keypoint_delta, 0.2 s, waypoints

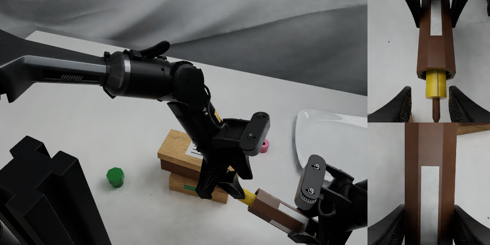R 199 501 248, -41 89 20, 46 1 89, 42. L 101 465 304, 51 83 -24, -45 2 -89, 36. Camera 616, 0 72 70, 100 0 0

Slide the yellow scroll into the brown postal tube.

R499500499506500511496499492 L492474518516488491500502506
